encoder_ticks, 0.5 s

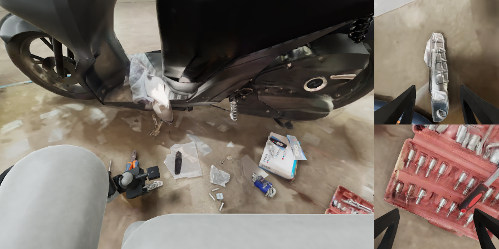R joints 50 44 53 -122 47 72 -9, 217 -491 111, 24 -10 -97, -34 -94 1, 85. L joints 8 56 -25 -105 -15 16 -36, 407 230 39, 28 -33 -90, -94 -29 -18, 49. Torso joints 26. Base. Camera 63 60 752, 70 0 -72, 0 -100 0
2623,2543,2647,656,2588,2864,1946,85,2142,2683,1761,855,1879,2231,1642,49,26,0,0,2048

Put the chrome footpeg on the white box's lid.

2623,2543,2647,656,2588,2864,1946,86,2135,2645,1757,893,1855,2219,1640,49,26,0,0,2048
